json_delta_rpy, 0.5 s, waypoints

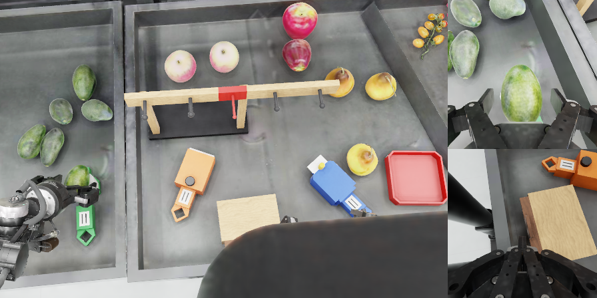R 199 -51 102, 6 50 -86, 99 -11 0, 0. L 361 389 76, 49 -12 -86, -24 -97 0, 81. Camera 101 48 1053, 33 0 -94, -1 -100 0

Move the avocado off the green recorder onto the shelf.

{"right": {"position": {"x": -6.0, "y": 7.3, "z": -5.8}, "rotation": {"roll": -0.4, "pitch": 0.1, "yaw": 0.6}}, "left": {"position": {"x": 2.0, "y": 0.4, "z": -3.3}, "rotation": {"roll": 0.2, "pitch": -0.1, "yaw": 0.0}, "grip": 0.92}}
